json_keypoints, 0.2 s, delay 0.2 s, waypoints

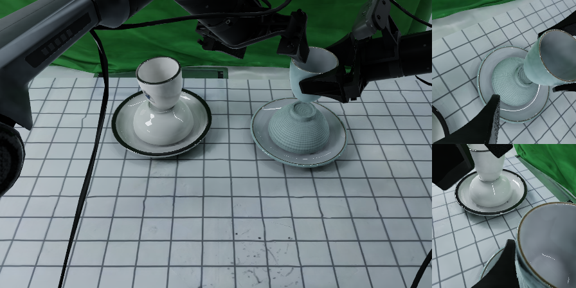R 499 -144 151, 33 82 -47, 92 -38 -1, 73. L 468 -61 210, 36 -58 -73, -55 -76 34, 97. Camera 20 13 505, 67 0 -74, 1 -100 1
{"right": {"points": [459.3, -241.6, 208.2, 456.5, -125.9, 152.0, 541.9, -161.4, 150.8]}, "left": {"points": [424.9, 8.8, 297.9, 435.6, -105.5, 229.7, 500.2, -15.9, 190.4]}}

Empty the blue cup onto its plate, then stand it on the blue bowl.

{"right": {"points": [460.8, -244.2, 192.1, 476.0, -136.2, 135.8, 523.9, -155.8, 134.8]}, "left": {"points": [383.8, 0.6, 307.9, 384.4, -112.5, 236.3, 453.7, -25.0, 196.6]}}
